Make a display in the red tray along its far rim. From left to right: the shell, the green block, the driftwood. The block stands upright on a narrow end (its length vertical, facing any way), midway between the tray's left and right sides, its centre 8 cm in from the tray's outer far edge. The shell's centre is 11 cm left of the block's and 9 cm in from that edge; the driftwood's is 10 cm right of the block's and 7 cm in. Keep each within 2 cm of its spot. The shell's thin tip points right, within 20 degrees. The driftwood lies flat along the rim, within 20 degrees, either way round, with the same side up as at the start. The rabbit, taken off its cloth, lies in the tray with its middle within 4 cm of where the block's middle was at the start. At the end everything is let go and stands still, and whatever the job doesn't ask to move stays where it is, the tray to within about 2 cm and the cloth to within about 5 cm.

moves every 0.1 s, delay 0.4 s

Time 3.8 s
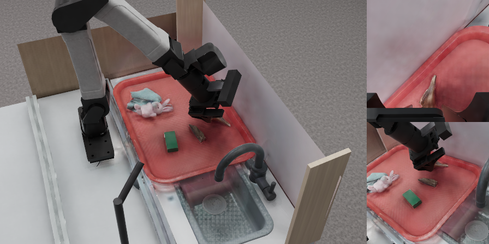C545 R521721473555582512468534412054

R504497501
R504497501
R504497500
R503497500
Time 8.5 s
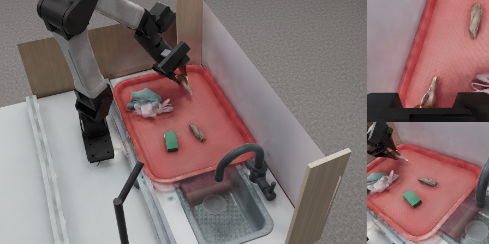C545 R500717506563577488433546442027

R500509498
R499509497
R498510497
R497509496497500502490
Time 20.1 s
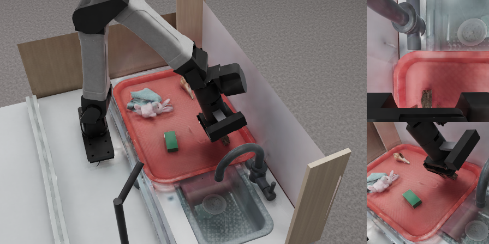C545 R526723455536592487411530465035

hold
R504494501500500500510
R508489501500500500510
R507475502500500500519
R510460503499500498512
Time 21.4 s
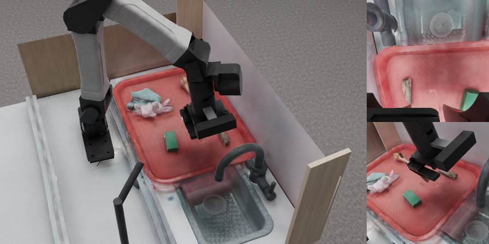C545 R511714452513599496404511474058

R496485496505498497500
R502488497501497496500
R506489498500497496500
R506489498499498496500
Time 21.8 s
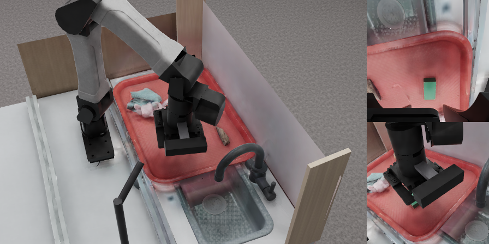C545 R493711448494599515401497483058

R506489498499498496500
R506490497498499496500
R506491497498499497500
R504493498498499497500
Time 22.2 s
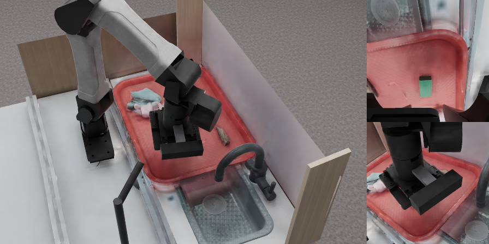C545 R491710448494598519402497482058

R502496499
R500498500
hold
hold
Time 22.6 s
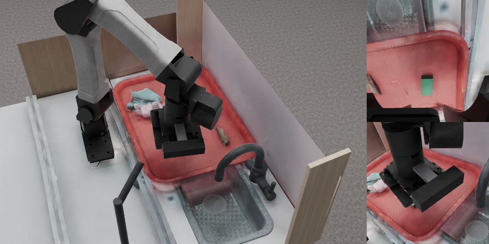C545 R493708448496598518402499481058

hold
R494509501500501501500
R489518502
R487531504
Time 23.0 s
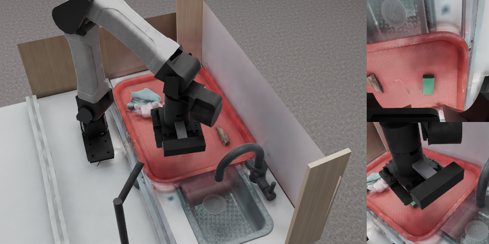C545 R493707447497598517402501481058

R487540504501502503500
R491537504502502503500
R492534506503502505500
R494529506503502506500
R495525506503502506500
R494518506503502506500
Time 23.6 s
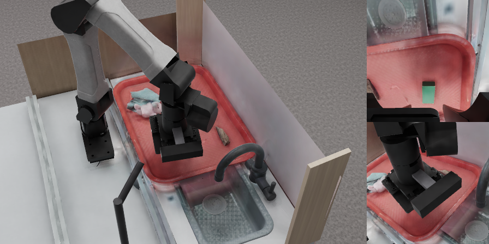C545 R493714447501599515402504481058

R492514507503502505500
R492511507503502505500
R492511507502502505500
R492511507502501505500
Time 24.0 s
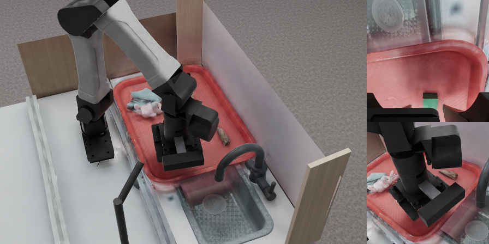C545 R494721447501599516402504482058

R491511507503501505500
R492509505502501504500
R496505503
R499502501
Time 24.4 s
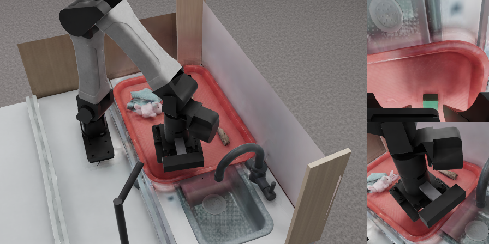C545 R494721447500599516402503482058

hold
hold
hold
hold
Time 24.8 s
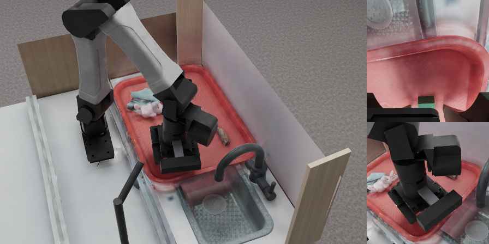C545 R492724449497598518401500483058

hold
R500500500500500500460
R500500500500500500460
R500500500500500500460
R500500500500500500475
R500500500500500500476
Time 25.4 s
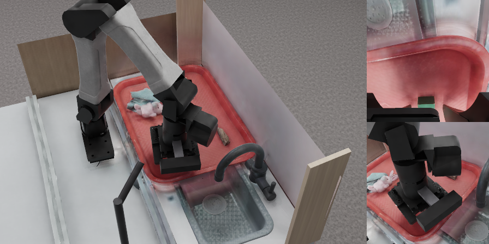C545 R492724449497598518401500484051

R500500500500500500476
hold
R500489500
R500479500
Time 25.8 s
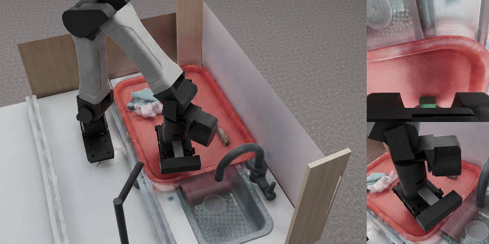C545 R492724449497598518401500484024

R504473502494496498490
R515468501487493493490
R519472499484492491490
R516479496484494492490
R510487493488497495490
R508489492492500496490
R508489491494501496490
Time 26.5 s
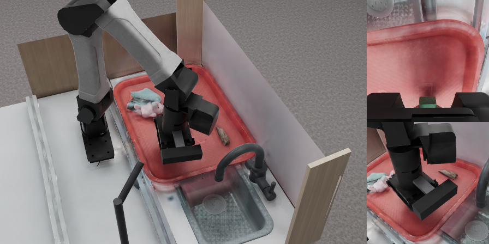C545 R491719452494599515403498477024

R508489493496501496490
R508489494496500495490
R508489494496500495490
R508490495497500496490
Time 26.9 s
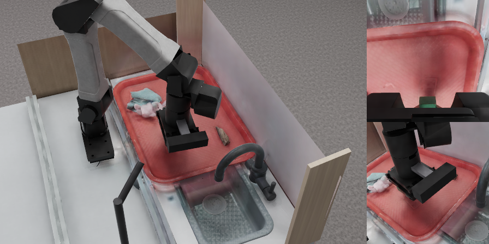C545 R492717453496600507404498473024

R505493497
R502497499
hold
hold
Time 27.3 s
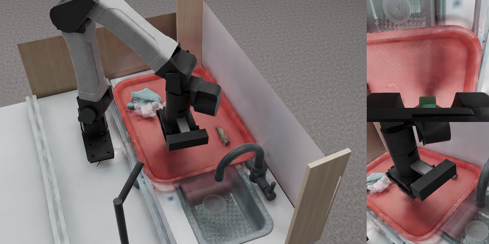C545 R493715451498600504404500473024

hold
R503499503496497498490
R505498506491494497490
R509497512482489494490
R511497514475485491490
R513498515470483487490
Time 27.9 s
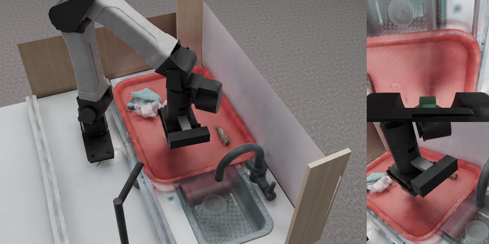C545 R494714451499600502404500473024

R510500513467484486490
R508503511466485485490
R509503509465485482490
R511501507466485479490
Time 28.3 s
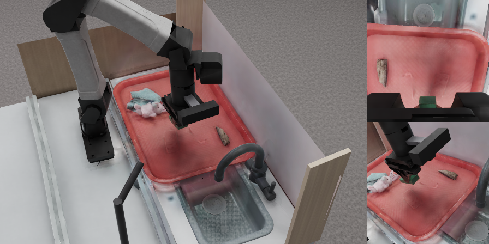C545 R499711458511598485410503456024

R512499506467485476490
R512498505468485474490
R511498505469484473490
R508499500472486476490
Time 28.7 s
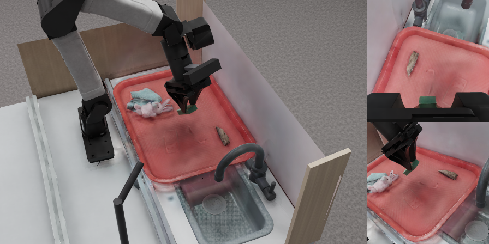C545 R505709467538585462425504434024

R504501495472488480490
R499504490474491486490
R495507488475492491490
R493513486476494496490
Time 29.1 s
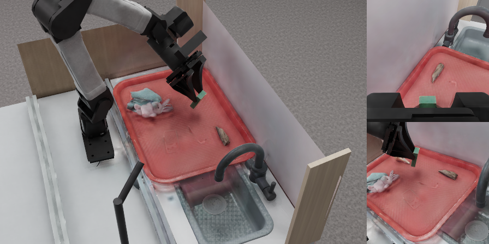C545 R512707477571555457443510419024

R492518487477494499490
R491524486478496502490
R490527486480497505490
R489530485482498507490
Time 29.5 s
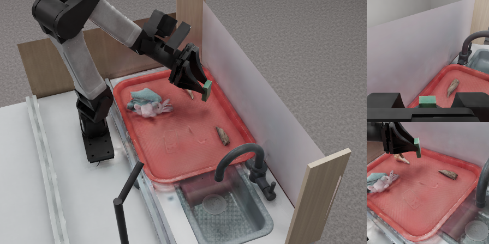C545 R517703481588528460455516412024

R489530487486499507490
R490525488489499507490
R491519488491500506490
R492513489494500504490
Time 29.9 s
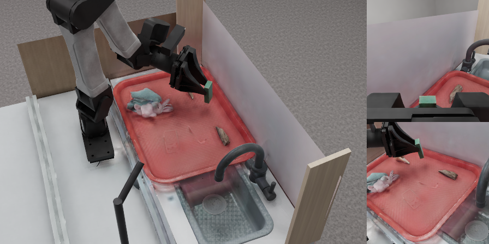C545 R518706482591517462460510409024

R492513490494500504490
R492513490494500504490
R492513490494500504490
R494510492495500504490
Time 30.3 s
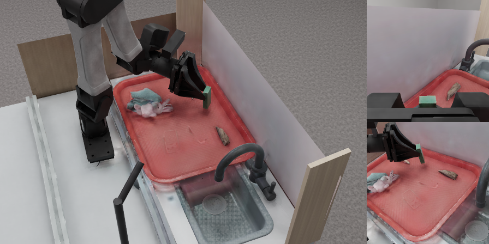C545 R517709481591517462461504408024

R497505495497500502490
R499502498
R499502498
hold
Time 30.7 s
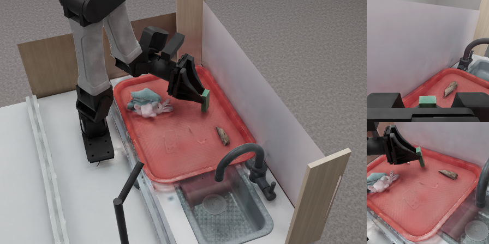C545 R516711479590518461460500408024

hold
hold
R500501500
R500503500
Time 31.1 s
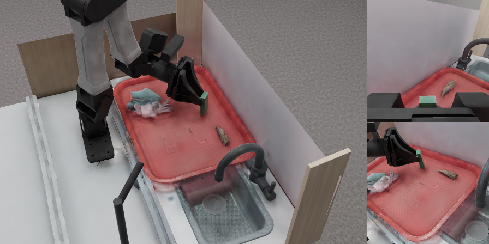C545 R515712479590518461461497408024

R500504500
R500505500
R500505500
R500505500
R500504499
R500504500
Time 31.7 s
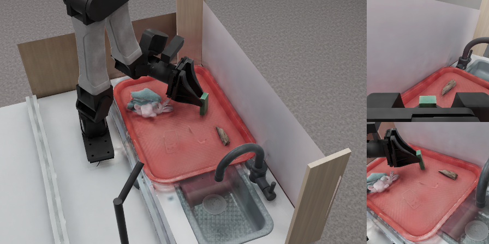C545 R515713479590518461461497408024

R500505500
R500506500
R500500500500500500490
hold
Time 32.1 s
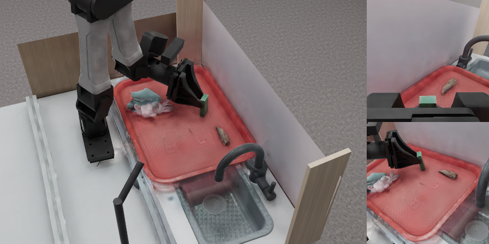C545 R515714479590518461460498408024

hold
hold
R500500500500500500528
R500500500500500500528
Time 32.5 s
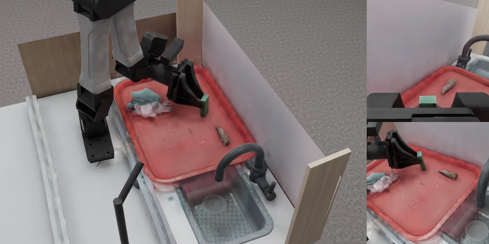C545 R516714479590516460459499409024

R500500500500500500527
R500500501500500500506
hold
hold
R501499501
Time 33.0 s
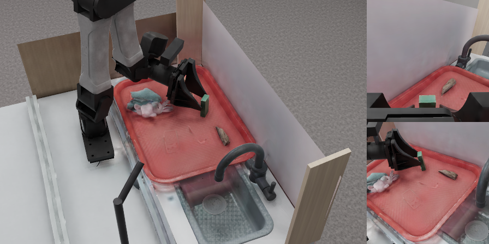C545 R516714478590517460459499409050

hold
hold
R499496503501500499516
R498494505501500499516
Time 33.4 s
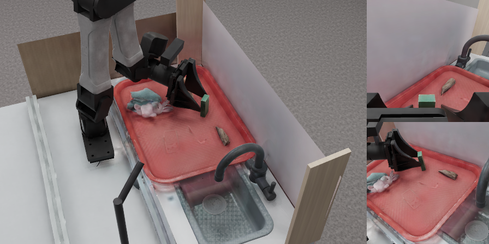C545 R515715478590517459459498409051

R492488508501500499508
R489481511503501497500
R490476514507501495500
R492474516511502493500
R492478514513503495500
